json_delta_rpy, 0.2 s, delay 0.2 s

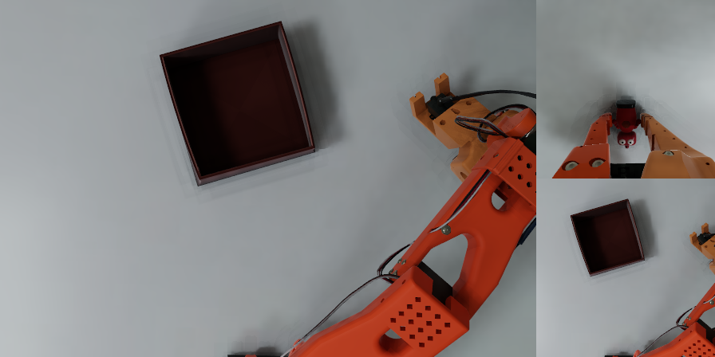R 227 -181 13, 4 -3 -100, -66 75 -5, 25. Camera 172 42 577, 4 -4 -100, 4 -100 4

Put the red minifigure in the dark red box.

{"arm": {"position": {"x": 3.1, "y": 18.1, "z": 38.9}, "rotation": {"roll": -0.7, "pitch": -0.9, "yaw": 2.1}, "grip": 0.19}}
